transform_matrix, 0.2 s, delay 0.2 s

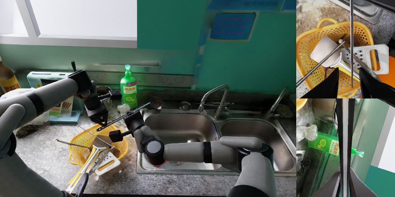R 506 90 384, 88 42 -22, 9 31 95, 11. L 460 186 380, -4 -29 -96, -89 -42 16, 29. Camera -88 23 978, 76 -2 -65, 1 -100 3
right matrix: -0.470 0.088 0.878 0.506 0.851 0.308 0.425 0.090 -0.233 0.947 -0.219 0.384; gripper: 0.011
left matrix: 0.448 -0.893 -0.038 0.460 -0.861 -0.419 -0.290 0.186 0.243 0.163 -0.956 0.380; gripper: 0.029

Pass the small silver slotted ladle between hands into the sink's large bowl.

right matrix: -0.360 0.463 0.810 0.521 0.931 0.123 0.343 0.000 0.059 0.878 -0.475 0.319; gripper: 0.000
left matrix: 0.343 -0.939 -0.021 0.469 -0.922 -0.332 -0.198 0.214 0.180 0.087 -0.980 0.401; gripper: 0.030
